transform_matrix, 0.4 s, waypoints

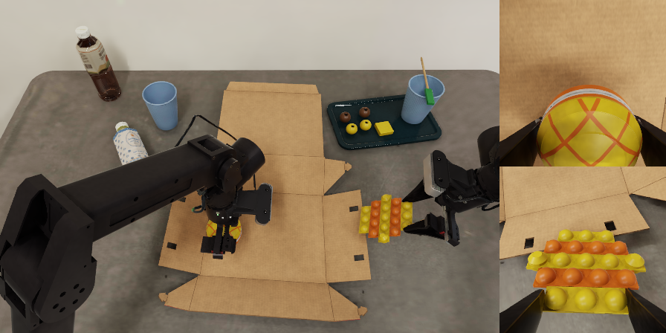R 322 -292 103, 7 56 -83, 96 -25 -9, 64. L 311 60 48, -1 0 -100, -100 8 1, 70. Camera 1 -4 718, 57 2 -82, 1 -100 -1
right matrix: 0.262 0.963 0.066 0.322 0.790 -0.254 0.558 -0.292 0.554 -0.094 -0.827 0.103; gripper: 0.064
left matrix: -0.079 -0.997 -0.007 0.311 -0.997 0.079 0.001 0.060 0.000 0.007 -1.000 0.048; gripper: 0.070

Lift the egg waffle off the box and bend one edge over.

right matrix: 0.131 0.974 0.185 0.313 0.519 -0.226 0.824 -0.412 0.845 -0.012 -0.535 0.093; gripper: 0.054
left matrix: -0.072 -0.997 -0.005 0.311 -0.997 0.072 0.008 0.060 -0.007 0.006 -1.000 0.046; gripper: 0.058
